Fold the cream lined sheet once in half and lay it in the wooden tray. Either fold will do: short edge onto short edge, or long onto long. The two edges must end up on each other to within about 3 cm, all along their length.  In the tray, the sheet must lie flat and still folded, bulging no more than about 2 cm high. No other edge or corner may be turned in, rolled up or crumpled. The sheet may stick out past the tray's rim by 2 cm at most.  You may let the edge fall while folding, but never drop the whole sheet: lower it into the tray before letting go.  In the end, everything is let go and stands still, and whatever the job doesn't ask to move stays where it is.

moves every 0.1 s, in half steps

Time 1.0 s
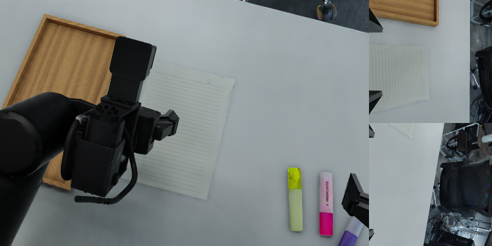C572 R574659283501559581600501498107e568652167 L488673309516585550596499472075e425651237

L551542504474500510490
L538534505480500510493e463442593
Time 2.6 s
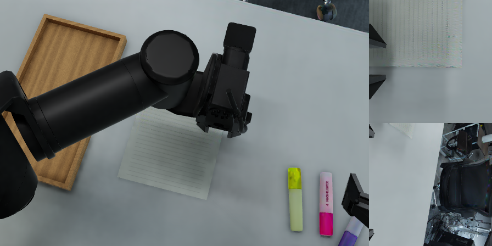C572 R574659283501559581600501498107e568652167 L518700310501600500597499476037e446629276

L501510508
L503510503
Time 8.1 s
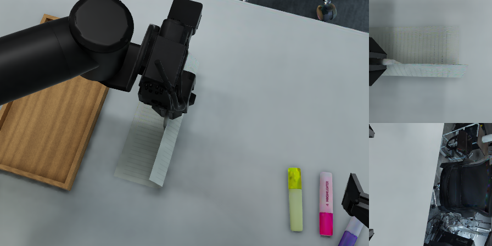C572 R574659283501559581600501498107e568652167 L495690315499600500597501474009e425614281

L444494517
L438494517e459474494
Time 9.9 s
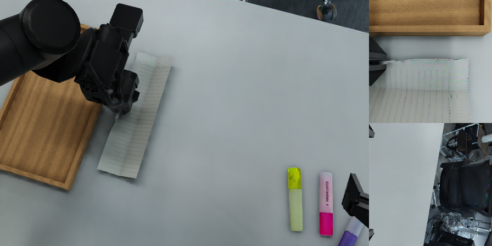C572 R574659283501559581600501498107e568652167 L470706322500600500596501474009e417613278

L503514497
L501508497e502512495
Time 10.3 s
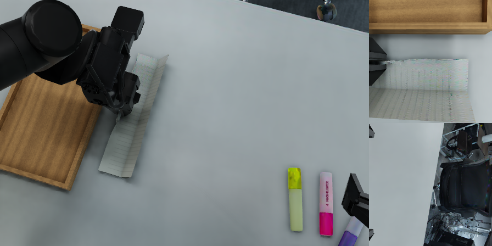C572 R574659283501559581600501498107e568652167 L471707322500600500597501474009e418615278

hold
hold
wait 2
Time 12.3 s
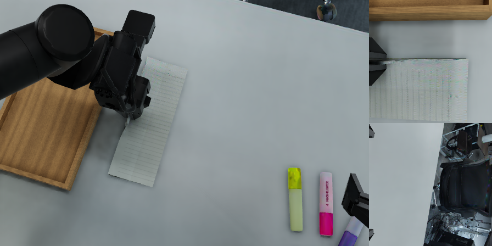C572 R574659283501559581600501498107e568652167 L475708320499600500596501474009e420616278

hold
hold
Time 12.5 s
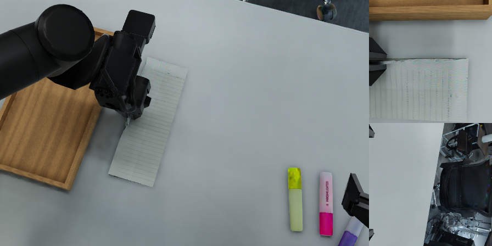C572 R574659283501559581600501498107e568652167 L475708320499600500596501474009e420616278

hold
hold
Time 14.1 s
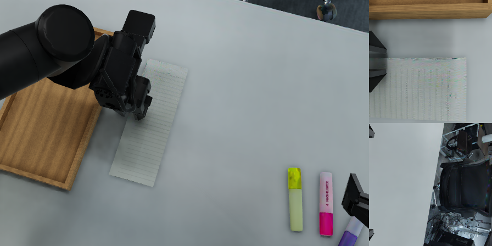C572 R574659283501559581600501498107e568652167 L476708320500600500596500474023e420616278

L497510499
L499508498
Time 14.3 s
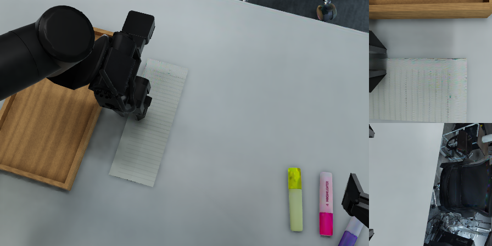C572 R574659283501559581600501498107e568652167 L475709320500600500596500474023e420616278

L499506498501502502477
L502504499500502500477
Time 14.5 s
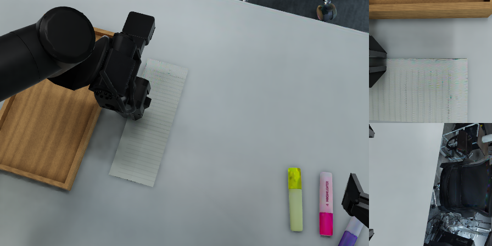C572 R574659283501559581600501498107e568652167 L475709320500600500596500473013e420617278

L502502499500500500487
L499502498500500500491
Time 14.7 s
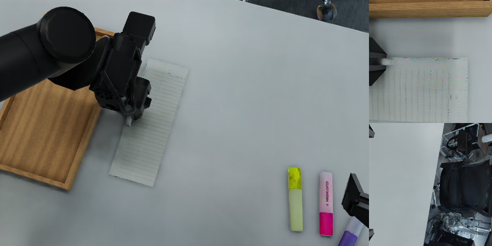C572 R574659283501559581600501498107e568652167 L476709320500600500596500473009e420617278

L499502498500500500491
L500500500500500500491
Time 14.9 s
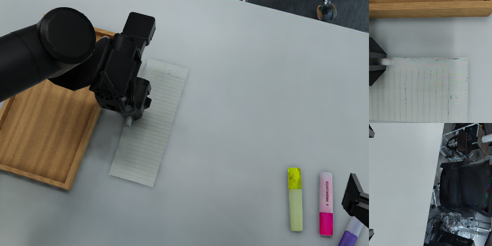C572 R574659283501559581600501498107e568652167 L476710320500600500596500473009e420616278

L494458500
L488416502
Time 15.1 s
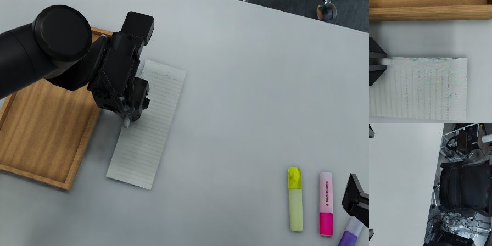C572 R574659283501559581600501498107e568652167 L474705319500600499596500474009e418615278

L476408516
L467420515
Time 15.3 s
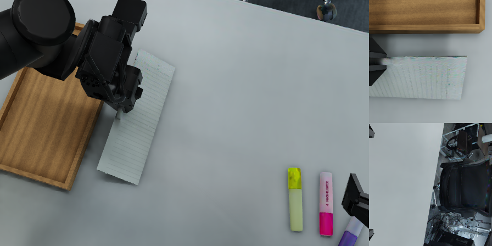C572 R574659283501559581600501498107e568652167 L473698320500600500596500473009e415612277

L446452516
L437474520
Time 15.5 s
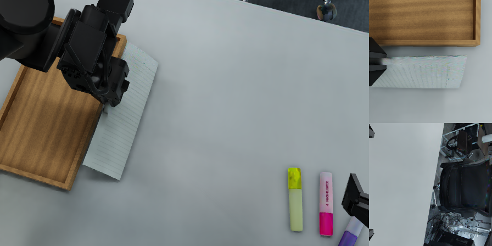C572 R574659283501559581600501498107e568652167 L466692321500600500596500473009e410608276

L444488515
L442492516e481498488
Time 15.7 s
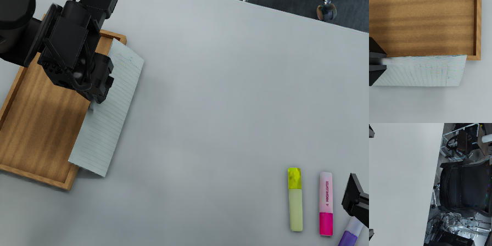C572 R574659283501559581600501498107e568652167 L460691323500600500596500473009e407607275

L434494517e480498486
L433498515
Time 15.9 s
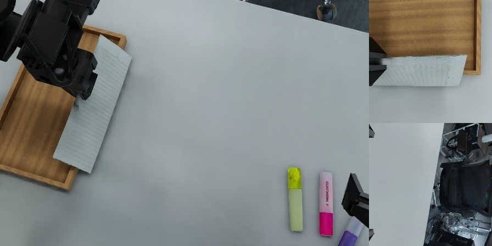C572 R574659283501559581600501498107e568652167 L453691324500600500596500473009e405607273

L433502515499500498491
L431508516
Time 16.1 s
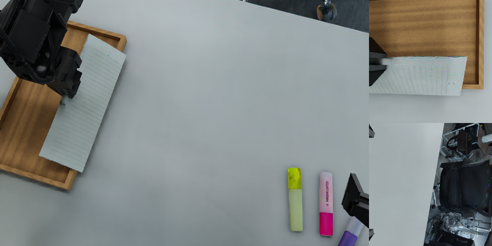C572 R574659283501559581600501498107e568652167 L446692325501600500596499472009e404606273

L438506517
L447518514
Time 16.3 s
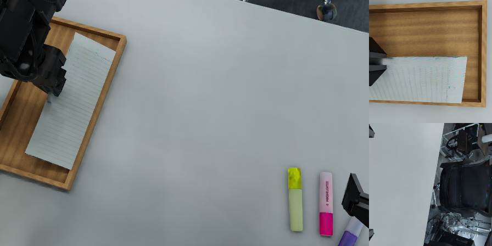C572 R574659283501559581600501498107e568652167 L440693327501600500596499472009e403606272

L454530513
L458532507
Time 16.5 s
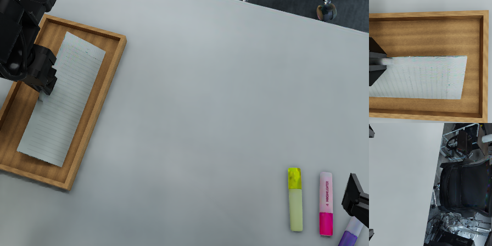C572 R574659283501559581600501498107e568652167 L435696328501600500596499472009e403606272

L471530503
L481528501
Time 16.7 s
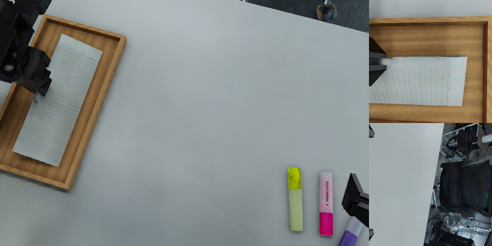C572 R574659283501559581600501498107e568652167 L433699329501600500596499473009e403606272

L485526501
L488522502
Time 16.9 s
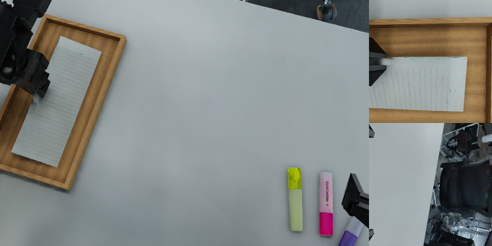C572 R574659283501559581600501498107e568652167 L431702329501600500596499472009e403607272

L492518501
L494514500
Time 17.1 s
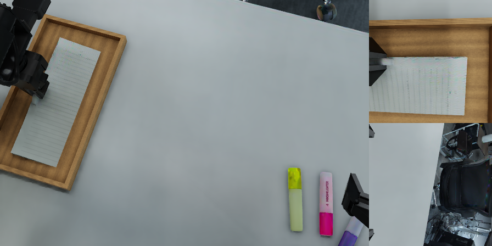C572 R574659283501559581600501498107e568652167 L431703329501600500596499473009e404608272

L494512500
L492512501
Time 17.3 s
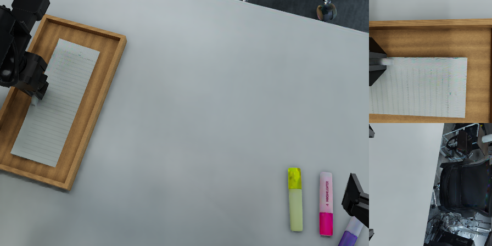C572 R574659283501559581600501498107e568652167 L430704329501600500596499473009e404608272

L494512502
L494510502
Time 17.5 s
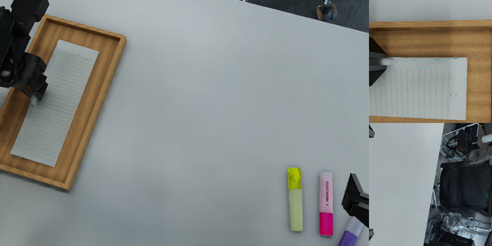C572 R574659283501559581600501498107e568652167 L429706329501600500596499473009e404608272

L498506501
hold
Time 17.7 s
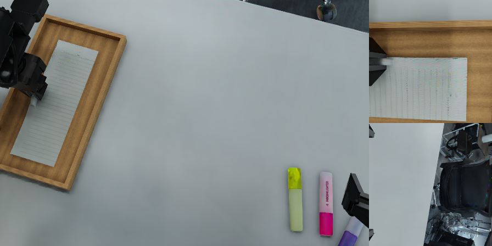C572 R574659283501559581600501498107e568652167 L429706329501600500596499473009e404608272

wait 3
L500500500500500500515
L500500500500500500515
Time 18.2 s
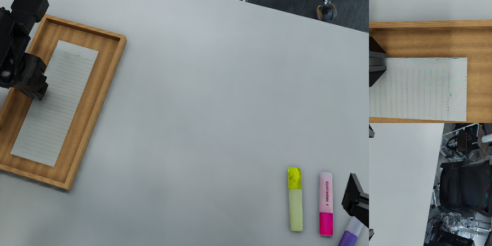C572 R574659283501559581600501498107e568652167 L429706329501600500596499473015e404608272

L500500500500500500512
hold
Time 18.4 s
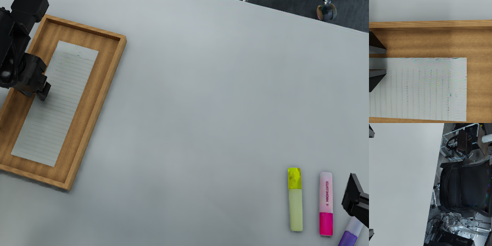C572 R574659283501559581600501498107e568652167 L429706329501600500596499473022e404608272

hold
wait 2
L500460500500500500507
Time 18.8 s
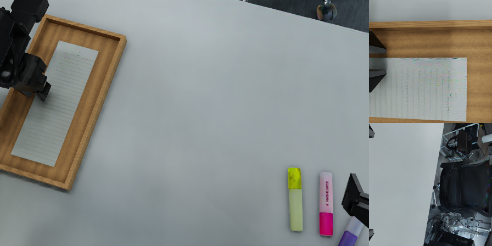C572 R574659283501559581600501498107e568652167 L429705329501600499596499473024e404608272

L500418500500500500507
L499386509502500499509
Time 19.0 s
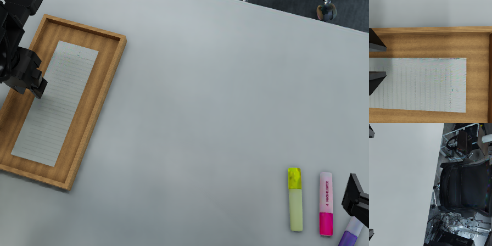C572 R574659283501559581600501498107e568652167 L429696328501600498596499473029e401605271

L501378508502500499506
L500426511
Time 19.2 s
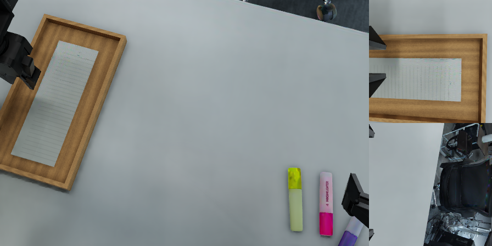C572 R574659283501559581600501498107e568652167 L429685329501600499596499473033e399601271

L499474509
hold
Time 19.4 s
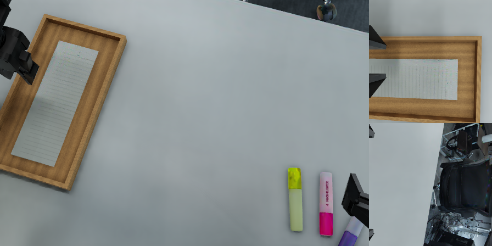C572 R574659283501559581600501498107e568652167 L429684329501600499596499473034e399600271

hold
hold
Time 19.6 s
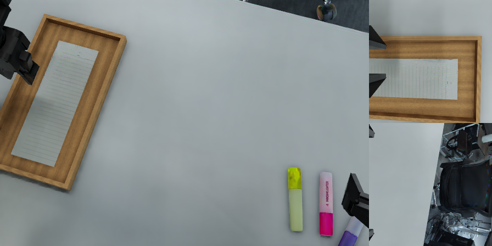C572 R574659283501559581600501498107e568652167 L429684329501600499596499473034e399600271

hold
hold
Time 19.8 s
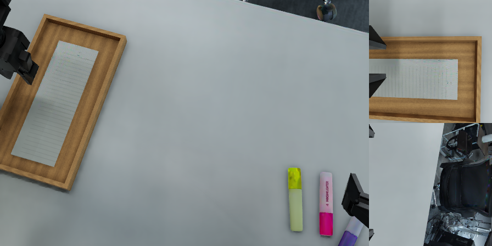C572 R574659283501559581600501498107e568652167 L429684329501600499596499473034e399600271

hold
hold
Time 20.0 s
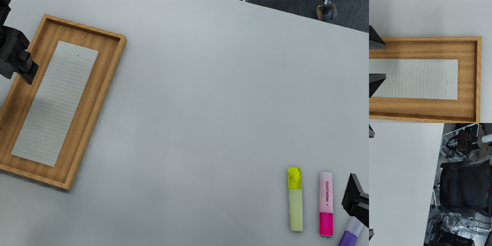C572 R574659283501559581600501498107e568652167 L429684329501600499596499473034e399600271

hold
hold
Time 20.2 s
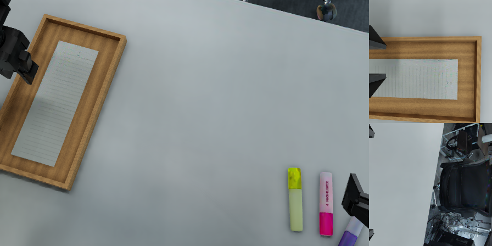C572 R574659283501559581600501498107e568652167 L429684329501600499596499473034e399600271

hold
hold
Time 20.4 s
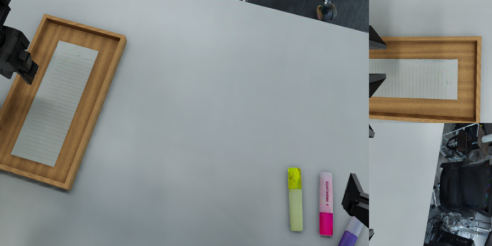C572 R574659283501559581600501498107e568652167 L429684329501600499596499473034e399600271

hold
hold
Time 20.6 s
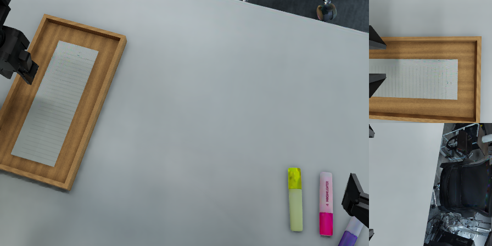C572 R574659283501559581600501498107e568652167 L429684329501600499596499473034e399600271

done
